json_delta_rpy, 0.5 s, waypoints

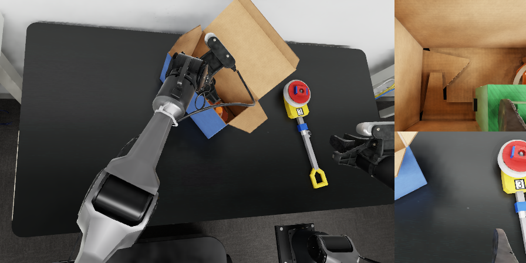R 252 -314 279, 62 2 -79, 2 -100 0, 30. L 456 -32 168, 28 -42 -86, -84 -54 -1, 18. Camera 163 197 850, 22 -27 -94, -12 -96 25

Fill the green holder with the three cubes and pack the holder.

{"right": {"position": {"x": 0.0, "y": 0.1, "z": -0.1}}, "left": {"position": {"x": -4.3, "y": 1.8, "z": -3.7}, "rotation": {"roll": 1.4, "pitch": 0.7, "yaw": -0.5}, "grip": 0.00}}
